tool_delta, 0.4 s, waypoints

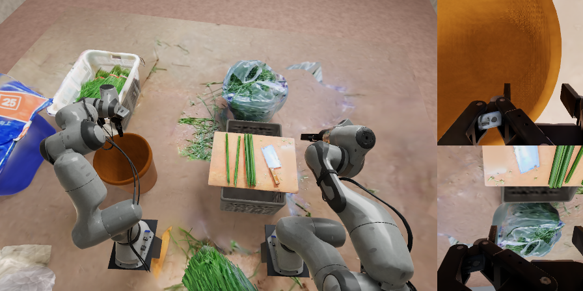R 443 881 521, -6 86 50, -99 -10 4, 87. L -604 1209 750, -11 97 -21, -44 14 89, 60. Camera 1638, 1 88 48, 100 -2 0

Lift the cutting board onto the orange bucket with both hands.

R443467636479501511500 L411381468529467476501
